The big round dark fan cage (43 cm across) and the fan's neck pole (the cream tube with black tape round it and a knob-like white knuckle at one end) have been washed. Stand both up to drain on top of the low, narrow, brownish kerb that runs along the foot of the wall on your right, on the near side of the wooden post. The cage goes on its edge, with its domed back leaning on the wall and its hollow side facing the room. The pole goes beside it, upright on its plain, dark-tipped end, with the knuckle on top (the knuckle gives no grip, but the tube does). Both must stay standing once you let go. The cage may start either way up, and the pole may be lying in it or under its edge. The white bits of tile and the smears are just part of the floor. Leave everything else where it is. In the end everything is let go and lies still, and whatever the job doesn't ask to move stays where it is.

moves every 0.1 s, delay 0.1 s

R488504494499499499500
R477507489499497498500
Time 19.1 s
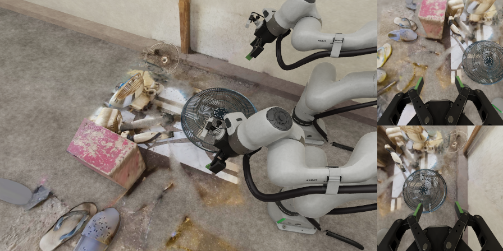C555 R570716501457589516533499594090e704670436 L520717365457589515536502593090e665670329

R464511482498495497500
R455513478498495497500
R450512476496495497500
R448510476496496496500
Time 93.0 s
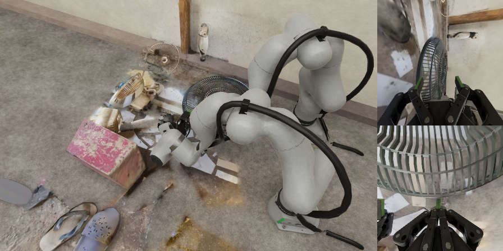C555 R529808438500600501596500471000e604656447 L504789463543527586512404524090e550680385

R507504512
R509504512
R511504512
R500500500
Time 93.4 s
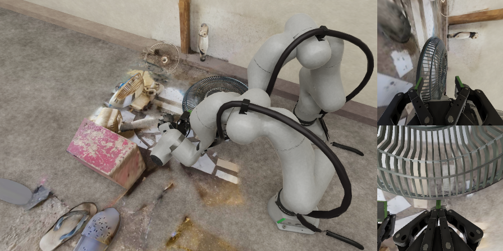C555 R528808440500600501596501471000e604656448 L504789463543527586512404524090e550680385

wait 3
R501500501
R502499502
R504499504
R506499505
R507499507
R509499508
R510499510
R511499512
R513499513
R514500514
R515500514
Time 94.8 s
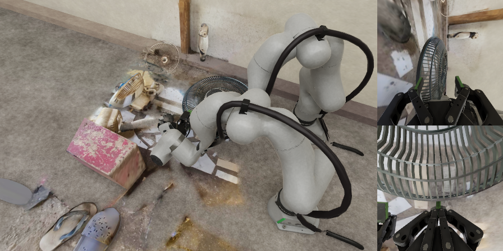C555 R528808441500600501596501471000e604656448 L504789463543527586512404524090e550680385

R516501515
R500500500
hold
hold
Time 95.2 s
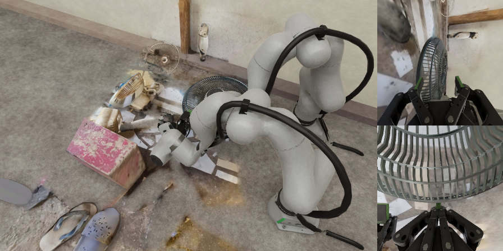C555 R528808442500600501596501471000e604656449 L504789463543527586512404524090e550680385

hold
R501499500
R502498501
R503498502
R504497503
R505497504
R506497505
R507497506
R509498507
R510498509
R511499510
R512499511
R514500513
R515501516
R517502518
R520503521
R522504523
R525506527
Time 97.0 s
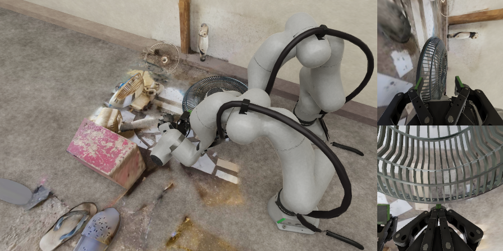C555 R529807442499600500596501472000e604655449 L504789463543527586512404524090e550680385

R528507531
R528507531
R530508534
R532509537501501497500
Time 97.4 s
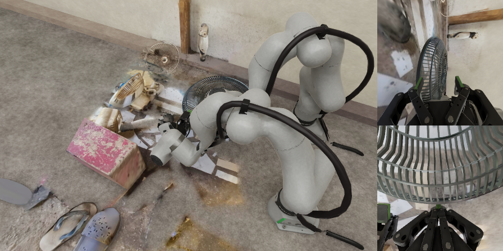C555 R529807442497600500596503472000e605655449 L504789463543527586512404524090e550680385

R534510539501501497500
R534510540501501496500
R535510542502502495500
R537511544502502495500
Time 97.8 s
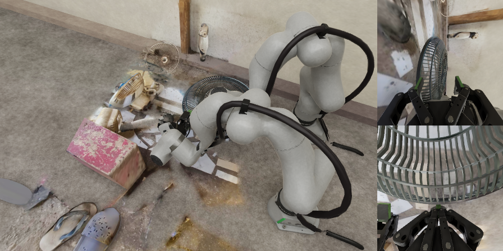C555 R529807442495600499596504473000e605655450 L504789463543527586512404524090e550680385

R539512547502502495500
R539512547502502495500
R539512547502502494500
R539512547502502494500
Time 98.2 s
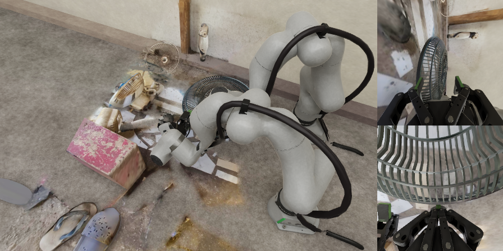C555 R529807443494600498596505473000e605655450 L504789463543527586512404524090e550680385

R539512547502502494500
R539512547503502494500
R539512547503502494500
R539512547503502494500
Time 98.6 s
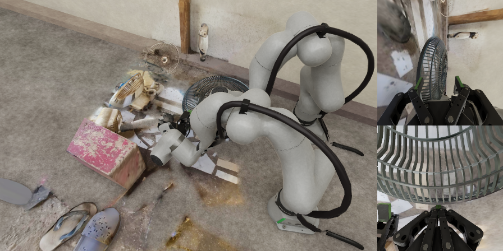C555 R529807443494600498596505473000e605655450 L504789463543527586512404524090e550680385

R539512547503502494500
R539512547503502494500
R539510547504502492500
R539508547505502491500
R539506547506502490500
R539504548506502489500
R539503548507502489500
R538501549508502489500
R537499549507503490500
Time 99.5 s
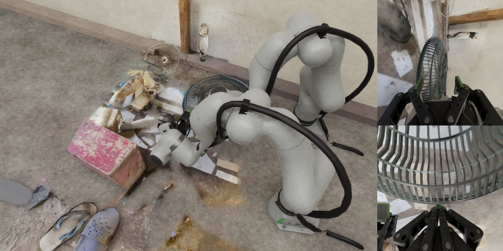C555 R529807442497600499596503474000e605655450 L504789463543527586512404524090e550680385

R536498549507503491500
R536497549506503491500
R535496548506503492500
R535496548506503492500
